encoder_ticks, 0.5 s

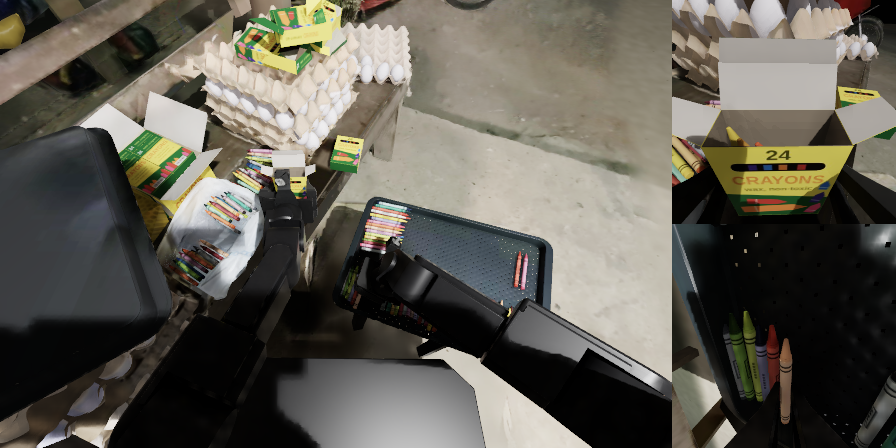R joints -16 15 54 -80 -80 -50 38, 432 -42 -68, 8 36 -93, -33 -87 -36, 8. L joints 10 0 -21 68 9 21 0, 634 124 56, 97 4 -24, 4 -100 0, 70. Torso joints 194. Base. Camera 219 24 596, 50 0 -86, 1 -100 1
1862,2221,2663,1143,1142,1474,2481,8,2161,2046,1811,2826,2150,2292,2045,70,194,0,0,2048

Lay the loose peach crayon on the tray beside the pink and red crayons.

1767,2168,2787,1180,1198,1218,2556,4,2161,2046,1811,2826,2150,2292,2045,64,194,0,0,2048
